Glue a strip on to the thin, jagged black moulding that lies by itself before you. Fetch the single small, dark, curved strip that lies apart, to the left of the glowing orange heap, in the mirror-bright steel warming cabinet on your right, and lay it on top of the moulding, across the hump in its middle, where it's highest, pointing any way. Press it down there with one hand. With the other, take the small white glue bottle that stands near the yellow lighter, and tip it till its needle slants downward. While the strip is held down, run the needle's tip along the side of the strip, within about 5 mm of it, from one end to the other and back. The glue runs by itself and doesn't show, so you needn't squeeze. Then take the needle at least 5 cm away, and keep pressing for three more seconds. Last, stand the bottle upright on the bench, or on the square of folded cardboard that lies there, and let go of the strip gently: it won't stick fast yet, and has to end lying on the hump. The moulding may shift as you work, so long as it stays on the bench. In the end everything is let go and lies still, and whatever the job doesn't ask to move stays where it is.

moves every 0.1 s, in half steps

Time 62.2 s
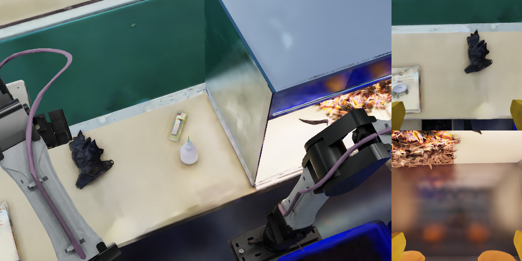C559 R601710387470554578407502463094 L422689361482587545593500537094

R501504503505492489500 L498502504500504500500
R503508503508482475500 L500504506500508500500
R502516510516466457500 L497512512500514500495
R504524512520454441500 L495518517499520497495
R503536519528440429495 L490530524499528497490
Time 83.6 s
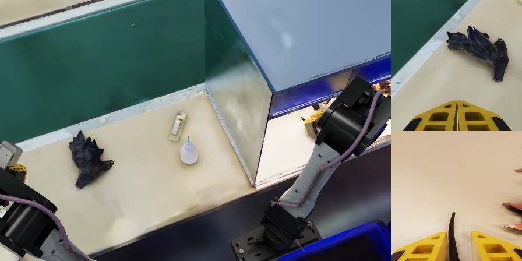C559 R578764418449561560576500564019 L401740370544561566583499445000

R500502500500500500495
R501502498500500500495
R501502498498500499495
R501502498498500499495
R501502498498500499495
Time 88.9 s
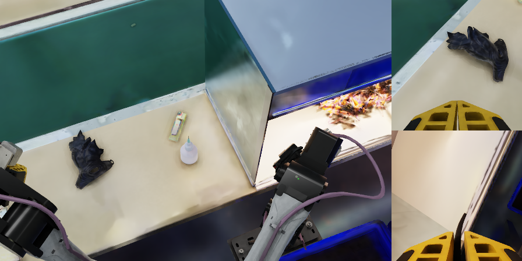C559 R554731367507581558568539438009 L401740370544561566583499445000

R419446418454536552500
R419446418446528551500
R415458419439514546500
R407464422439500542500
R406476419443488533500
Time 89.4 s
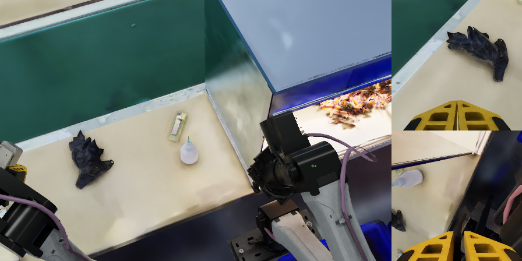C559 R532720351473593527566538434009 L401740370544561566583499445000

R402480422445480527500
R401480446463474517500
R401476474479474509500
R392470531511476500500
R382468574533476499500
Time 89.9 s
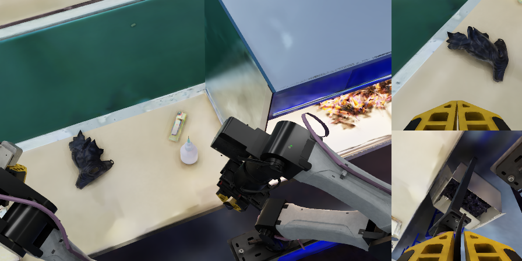C559 R514718341467594497581527448008 L401740370544561566583499445000

R372470609551480497500
R368474629562480496500
R364478634568480494500
R363480636568478492500
R362488633568480492500
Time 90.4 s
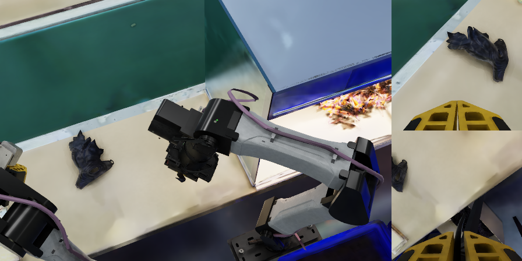C559 R491718359475595517590529467008 L401740370544561566583499445000

R362492629569480490500
R361500624567480489500
R358506621568480487500
R360514617567482485500
R360520613568482483500
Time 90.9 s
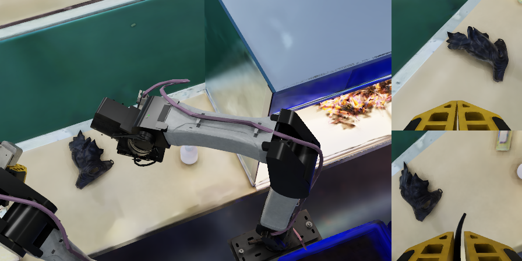C559 R466725378481589541596525490008 L401740370544561566583499445000

R362530607569484481500
R366538602569486481500
R373550592569488479500
R376558583568488478500
R393562570561490478500
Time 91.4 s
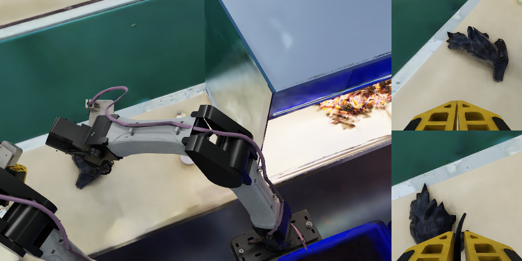C559 R443742391488576564599509508008 L401740370544561566583499445000

R406560558556492480500
R434542544543496485500
R452528532534500491500
R470504524526502496500
R479490519522504500500
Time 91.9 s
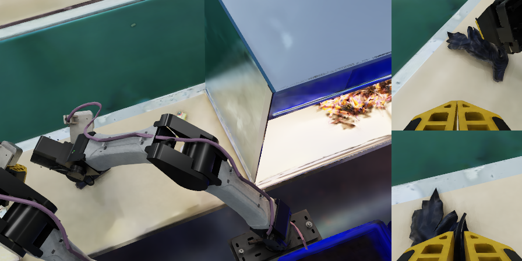C559 R434753395491567573599499514008 L401740370544561566583499445000

R487488516520504500500
R489490515517504501500
R489492515515504500500
R490494513515504500500
R491496511513504499500
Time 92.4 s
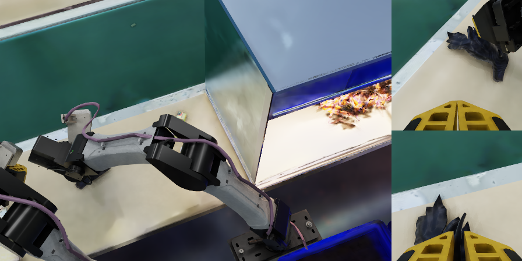C559 R432751397491564576599499513008 L401740370544561566583499445000

R497498507510502498500
R500498506507502499500
R502496505
R501498503
hold
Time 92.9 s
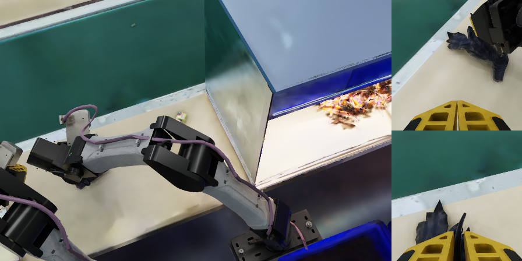C559 R432751397492561579599498512008 L401740370544561566583499445000

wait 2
R494506498497498501500
R489510495497496501500
R482520492497494501500
R476530490497492501500
R479532489497492501500
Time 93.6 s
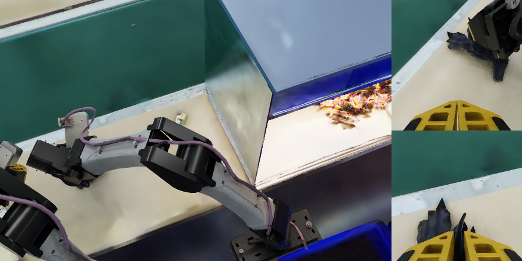C559 R430754397491560579599497513008 L401740370544561566583499445000

R483528489497492501500
R489520491497494501500
R497518492
R500518494
R503520493494498498500
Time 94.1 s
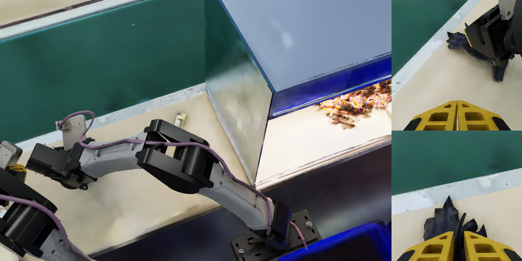C559 R428755397489559580599498515008 L401740370544561566583499445000

R503518493494498498500
R503518493494498498500
R503516493494498498500
R503516493494498498500
R503516493494498498500
R503514493
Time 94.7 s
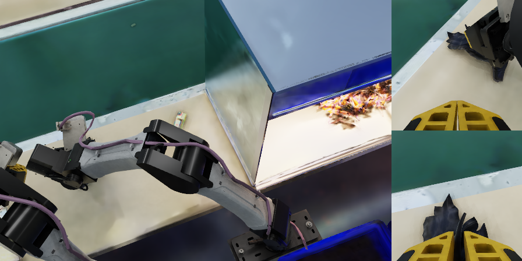C559 R428756397489560579599498516008 L401740370544561566583499445000

R504510495
R504506495
R503504497
hold
hold
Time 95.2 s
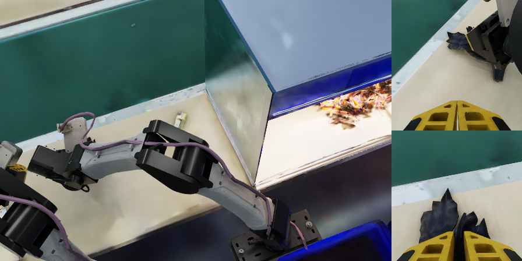C559 R429758396489562578599497517008 L401740370544561566583499445000

hold
hold
R500498500500500500522
R500498500500500500522
R500498500500500500513
hold
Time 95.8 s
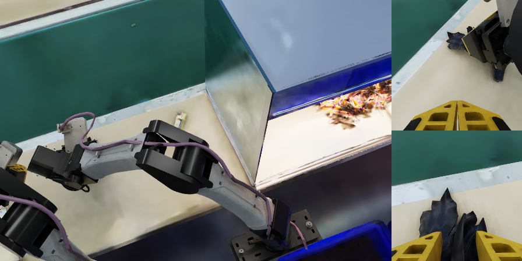C559 R429758396489562578599497517029 L401740370544561566583499445000

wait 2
R497488501501500503500
R497480501502500505500
R494454504504500510506
R490430504506500516506
R492404499510500522512
R497382492515498526509
R521386470519494521521
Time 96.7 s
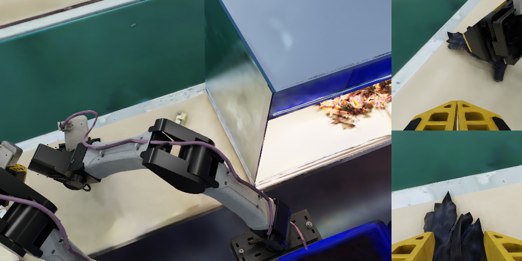C559 R430752394485560579598501518046 L401740370544561566583499445000

R543398455526492515517
R564424446528490505524
R571440445527490503516
R557452463521494502514
R542456478518496503506
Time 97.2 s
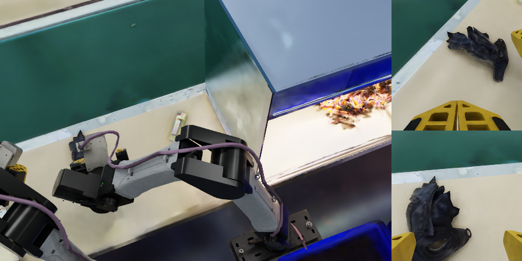C559 R444746381480553582596495527078 L401740370544561566583499445000

R517456496514500508500
R507460505511502509500
R498458510509504510500
R497458512509504510500
R498460510509502510500
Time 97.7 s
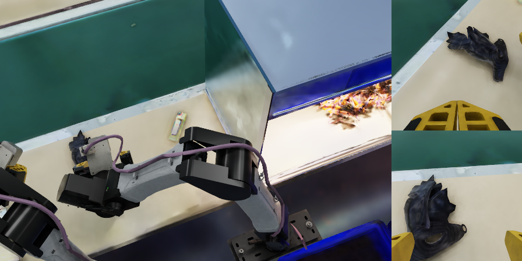C559 R445746380479552583596495528079 L401740370544561566583499445000

R498458510509502510500
R497464507508502508500
R498476506505502504500
R498492504
hold
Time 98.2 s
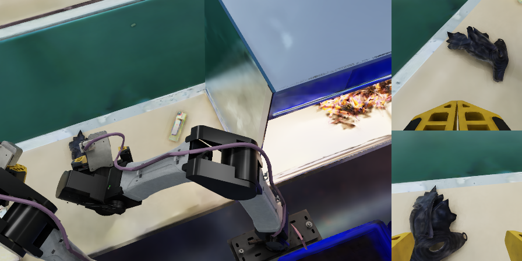C559 R445741381478548585596497527079 L401740370544561566583499445000

hold
hold
R502490505508506512500
R507480509518510525500
R538480507530518537505 L507502503498506499500
R566484502536524543505 L517504507496512498500
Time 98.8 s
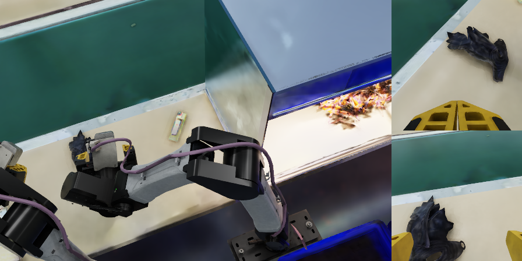C559 R449740382479538590598503522082 L401739370544561565583499445000

R590488498538526544507 L531508519495526496500
R596486493536526543500 L543516533492538494500
R596498493531524535505 L554528542490548494500
R593508491528522527500 L563534542488552493500
R588526491522518516500 L564534538488552493500
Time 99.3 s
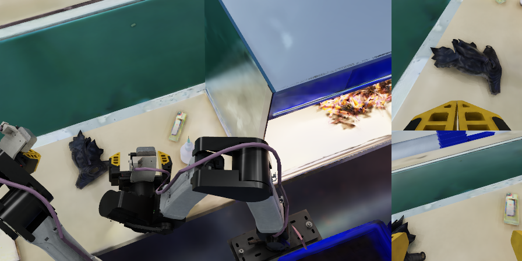C559 R469742381487516598598515510089 L409741380559562551567497426000

R589542490520516504500 L564534538490552494500
R586552491516514494500 L559536531492544494500
R586558491514512488500 L552538526493538495500
R568546492510508487505 L540538513495526496500
R552538494506504490505 L529538508496518498500
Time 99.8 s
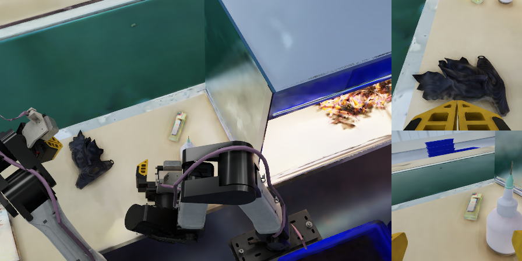C559 R484750380496507600600508504092 L419746388571562535547496412000

R530526495503502493500 L520532498494510498500
R519520495 L516530494494506498500
R512516496 L510528491493504497500
R512516496 L508526490493504497500
R510516496 L508524492494504498500
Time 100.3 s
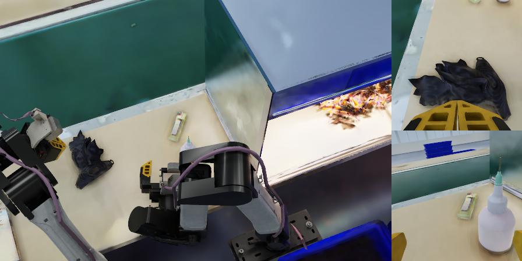C559 R486751380497506600600508503093 L420747388571562533545497411000

R510516496 L508522492494504498500
R510516498500498494500 L508524492494504498500
R509512499 L507520494494504498500
R506506500 L505516493
L502508496
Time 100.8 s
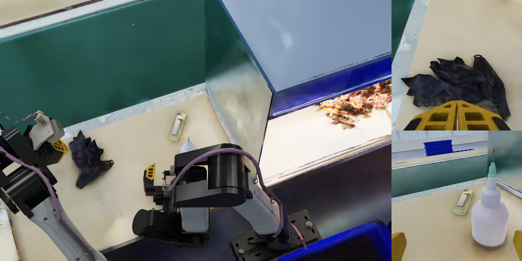C559 R488753379496506600600505503093 L421750388572562531543494410000

R496496500 L501500498
hold
hold
hold
hold
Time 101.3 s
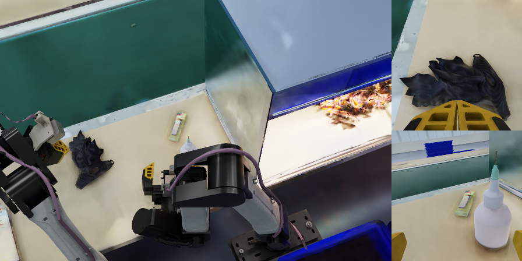C559 R487753379496506600600506504093 L421750388572562530543494410000

hold
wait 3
R504504506498502499500 L504498502
R508506512498506499500 L507498503
R520514526497512497500 L517496507501502498500
R527518539498518495500 L524496510
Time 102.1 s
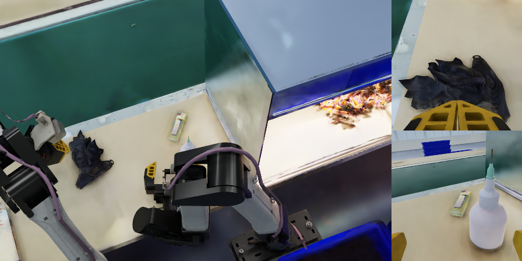C559 R489754381500506600600504500093 L422750388573562529542494409000

R530522547498522495500 L531494513503504497500
R531524545498522495500 L533492514
R524520541496520498500 L530488517505502498500
R520516534498516499500 L529484519507500499500
R516512524497512501496 L522478520509498499500
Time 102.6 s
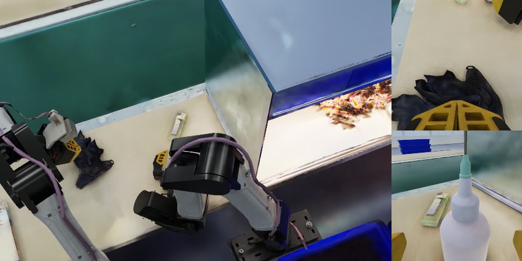C559 R496758389515506599599498485093 L429752389575561524537491407000

R513512516498508499500 L517478516509498499500
R504506510 L506474516509496499500
R497504507 L502470516511494500500
R498502506 L500470515511494500500
R496502505 L500472515511494500500
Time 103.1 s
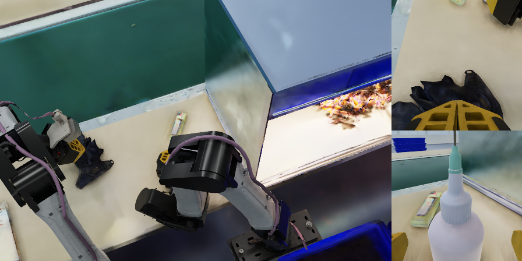C559 R498759390517506598599497483090 L430753389576561523536490407000

R496500505498500506493 L499472513510494502500
R496502505498500504493 L499472513510494502500
R497502503498500504486 L499474513508496501500
R495502502498500504486 L498482510506498500500
R496502500499498502486 L500492506
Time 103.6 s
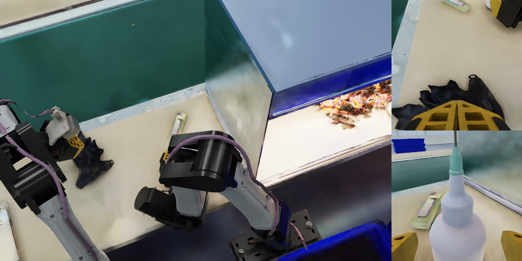C559 R497758391518507598598498482070 L430749390575560527538494408000

R497502501497498501486 L498498504
R500502500497500501486
R503502499498500499486
R503500499499500497486
R500496500500500500486
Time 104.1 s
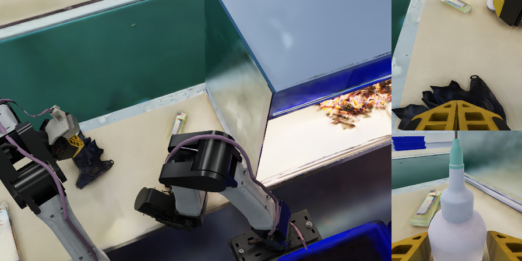C559 R497759391517508598598497483046 L430749391575560528538495408000

R497494501501500503486
R497494501501500503486
R497494501501500503493
R497494501501500503493
R497490501502500505493 L500508500
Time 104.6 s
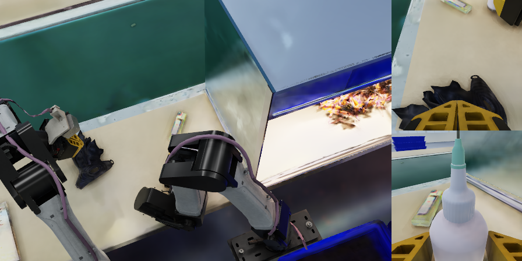C559 R497759391517508598599498483044 L430749391575560528538495408000

R497486501 L499514502502500501500
R495478502502500510490 L499524502
R493470501504500512490 L499536502
R490464502505500515490 L503540499
R490464502505502515490 L504542495
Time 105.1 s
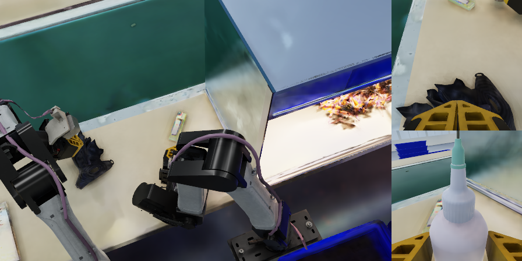C559 R495754391516508598598507483044 L430750392574561529538498408000

R493472501504502512490 L505540493493500495500
R495480502503502508490 L506538492493500495500
R497490501 L508534492492500494500
R498496499 L506530492493500495500
L506528492493500495500
